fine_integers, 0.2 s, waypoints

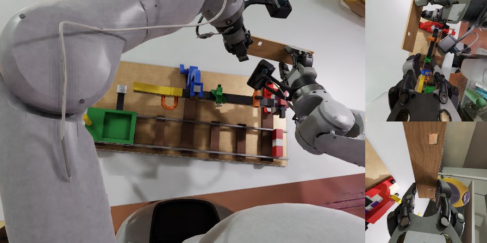R 492 -185 194, 88 -1 -48, 46 -20 86, 49. L 467 -37 255, -12 -50 -86, -96 -18 23, 22. Camera 155 195 868, 23 -14 -96, -3 -99 14
49226,-18548,19444,17441,14182,10248,4897,46702,-3741,25517,20706,-16232,3108,2172

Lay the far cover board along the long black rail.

47320,-14462,18756,15349,14936,11299,601,46684,-3714,25399,20844,-16310,2868,2074
